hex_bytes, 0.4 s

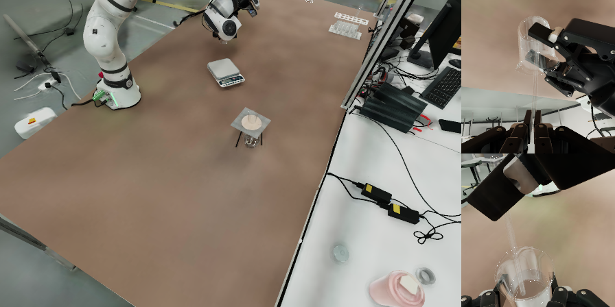R 4 820 1461, -7 58 81, 100 2 7, 53. L -5 711 1471, -79 55 -27, 26 -11 -96, 6. Camera 880, 5 81 58, 100 -6 0

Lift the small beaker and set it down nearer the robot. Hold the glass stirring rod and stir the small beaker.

75E7EB87B800800800DA189E7418B07DF8719A8FFD
